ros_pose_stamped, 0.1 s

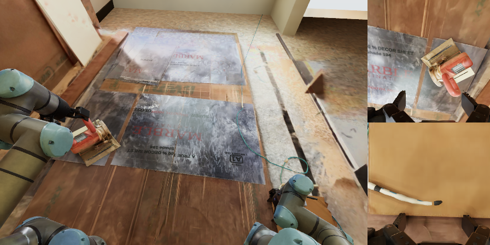R 255 -401 3, 0 0 -100, -100 0 0, 88. L 405 481 403, 44 4 -90, -15 99 -3, 88. Camera -79 13 974, 67 5 -75, 9 -100 2
right_pose: {position: {x: 0.2554, y: -0.4012, z: 0.0026}, orientation: {x: 0.707, y: -0.707, z: 0.001, w: 0.001}}
right_gripper: {position: 0.0876}
left_pose: {position: {x: 0.4053, y: 0.4809, z: 0.4026}, orientation: {x: -0.076, y: 0.972, z: 0.001, w: 0.225}}
left_gripper: {position: 0.0876}

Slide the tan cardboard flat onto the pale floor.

right_pose: {position: {x: 0.2547, y: -0.4531, z: 0.0021}, orientation: {x: 0.708, y: -0.706, z: 0.001, w: 0.002}}
left_pose: {position: {x: 0.4522, y: 0.5081, z: 0.3773}, orientation: {x: -0.162, y: 0.969, z: 0.011, w: 0.187}}
left_gripper: {position: 0.0812}
